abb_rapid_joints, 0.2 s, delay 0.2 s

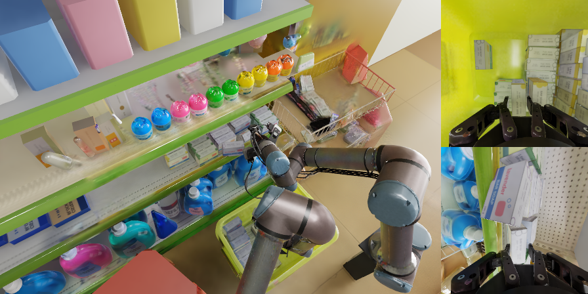R joints 110 -63 103 -185 -123 101, 691 -85 602, 83 -29 -48, 50 2 86, 46. L joints 33 -39 120 -176 -87 -55, 406 -24 141, 10 -4 -99, 1 100 -4, 46. Camera 111 465 1584, 49 -32 -81, -54 -84 0
T_ROB_R: MoveAbsJ [109.8,-63.4,103.4,-185.2,-123.4,100.9], vmax, fine, tool0;
T_ROB_R: g_MoveTo 45.7;
T_ROB_L: MoveAbsJ [33.5,-39.1,120.4,-176.2,-86.7,-55.2], vmax, fine, tool0;
T_ROB_L: g_MoveTo 45.6;

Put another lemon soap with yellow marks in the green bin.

T_ROB_R: MoveAbsJ [110.1,-62.5,104.6,-186.8,-124.0,101.4], vmax, fine, tool0;
T_ROB_R: g_MoveTo 5.9;
T_ROB_L: MoveAbsJ [40.9,-55.2,132.7,-190.0,-98.2,-53.9], vmax, fine, tool0;
T_ROB_L: g_MoveTo 46.3;
